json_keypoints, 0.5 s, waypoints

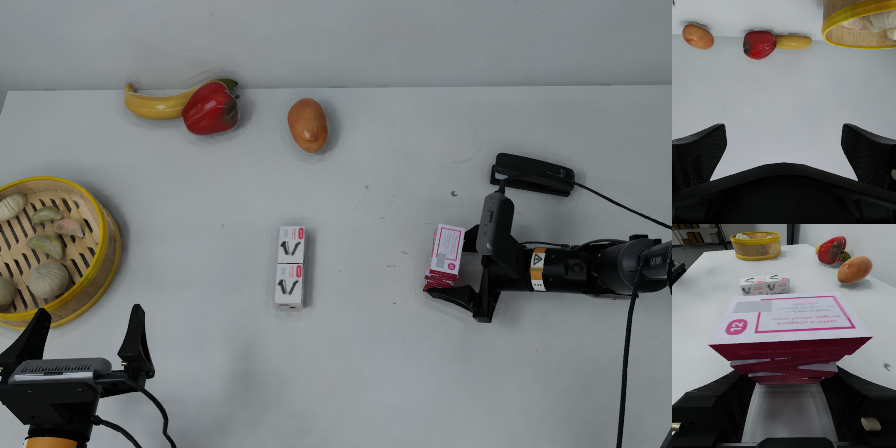R 314 -114 24, 20 82 -53, 97 -24 0, 67. L 183 300 196, 98 4 -20, -5 100 -3, 100. Camera 3 2 830, 43 4 -90, 3 -100 -3
{"right": {"points": [289.7, -213.2, 87.7, 271.9, -103.9, 24.3, 356.1, -124.7, 24.3]}, "left": {"points": [65.4, 294.6, 219.7, 180.0, 359.4, 194.2, 185.9, 239.8, 197.9]}}

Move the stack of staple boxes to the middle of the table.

{"right": {"points": [294.5, -209.9, 80.4, 273.6, -101.1, 17.9, 356.3, -118.0, 17.8]}, "left": {"points": [65.4, 294.6, 219.5, 180.0, 359.4, 194.1, 185.9, 239.8, 198.0]}}
